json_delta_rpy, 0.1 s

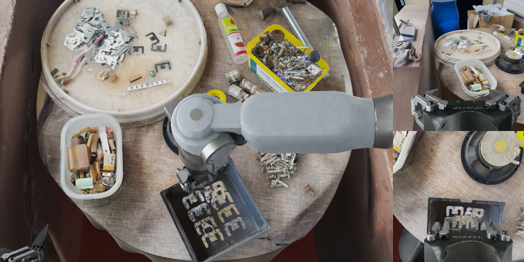R 367 -2 80, -3 -1 -100, 42 -91 0, 43. L 304 335 195, 79 -23 -57, -29 -96 -1, 102. Camera 98 35 1024, 38 -4 -92, -10 -99 0

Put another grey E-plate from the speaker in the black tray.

{"right": {"position": {"x": -5.0, "y": -1.2, "z": -19.5}, "rotation": {"roll": -0.1, "pitch": -0.5, "yaw": 3.4}, "grip": 0.31}}
